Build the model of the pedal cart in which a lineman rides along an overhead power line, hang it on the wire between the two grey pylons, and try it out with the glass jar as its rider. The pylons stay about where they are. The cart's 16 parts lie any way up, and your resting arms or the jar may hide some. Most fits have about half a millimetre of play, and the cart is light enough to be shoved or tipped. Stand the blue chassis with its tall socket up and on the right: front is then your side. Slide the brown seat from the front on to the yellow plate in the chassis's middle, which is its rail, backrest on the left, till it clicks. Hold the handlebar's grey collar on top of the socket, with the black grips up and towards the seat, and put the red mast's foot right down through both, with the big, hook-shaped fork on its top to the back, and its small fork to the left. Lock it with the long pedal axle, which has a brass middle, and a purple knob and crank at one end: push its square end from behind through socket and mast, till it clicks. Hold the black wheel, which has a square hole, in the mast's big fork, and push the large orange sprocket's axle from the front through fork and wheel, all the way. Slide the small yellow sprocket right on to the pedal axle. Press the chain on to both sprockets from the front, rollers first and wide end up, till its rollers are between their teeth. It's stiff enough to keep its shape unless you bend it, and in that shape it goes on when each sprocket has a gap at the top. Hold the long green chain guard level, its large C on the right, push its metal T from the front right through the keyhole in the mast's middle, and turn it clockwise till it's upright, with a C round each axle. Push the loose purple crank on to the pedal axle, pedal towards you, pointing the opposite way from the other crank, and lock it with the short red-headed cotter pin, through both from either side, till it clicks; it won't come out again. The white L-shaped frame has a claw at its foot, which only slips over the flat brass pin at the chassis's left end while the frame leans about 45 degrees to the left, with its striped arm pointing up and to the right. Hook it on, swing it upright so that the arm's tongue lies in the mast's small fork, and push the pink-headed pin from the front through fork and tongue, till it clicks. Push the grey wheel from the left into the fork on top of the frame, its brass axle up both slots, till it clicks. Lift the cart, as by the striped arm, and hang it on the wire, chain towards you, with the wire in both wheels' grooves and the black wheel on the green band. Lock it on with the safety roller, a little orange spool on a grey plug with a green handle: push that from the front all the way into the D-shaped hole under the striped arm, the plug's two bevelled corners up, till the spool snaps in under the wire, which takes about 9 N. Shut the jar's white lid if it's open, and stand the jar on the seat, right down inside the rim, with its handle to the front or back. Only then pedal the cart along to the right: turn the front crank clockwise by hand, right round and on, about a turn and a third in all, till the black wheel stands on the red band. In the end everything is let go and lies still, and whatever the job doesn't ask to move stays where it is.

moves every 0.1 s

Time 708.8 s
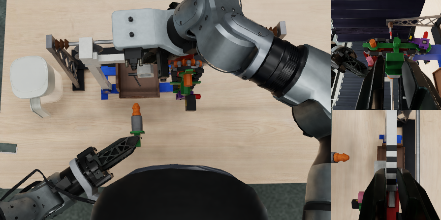C579 R491643301449586499494498600011e547603273 L490656270582500557497600504018e426619230

R502503514501497499490
R502503511
R501504509
R500503508
